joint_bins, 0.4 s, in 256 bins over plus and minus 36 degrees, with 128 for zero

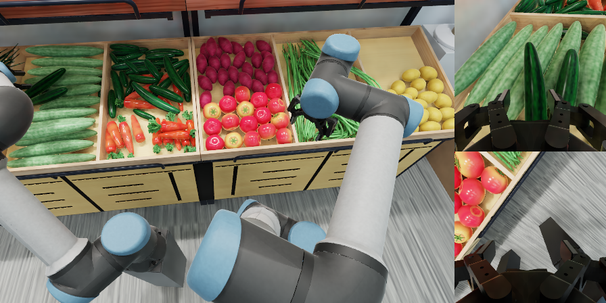R joints -204 -116 117 -89 -91 17, 323 -251 894, -4 0 -100, -66 -75 2, 85. L joints -131 -42 62 -118 -144 109, 572 813 788, 66 -47 -58, -73 -56 -39, 50. Camera -171 -18 1539, 53 1 -85, 5 -100 2

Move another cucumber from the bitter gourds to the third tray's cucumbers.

128 128 128 128 128 128 255 122 136 103 168 152 120 151
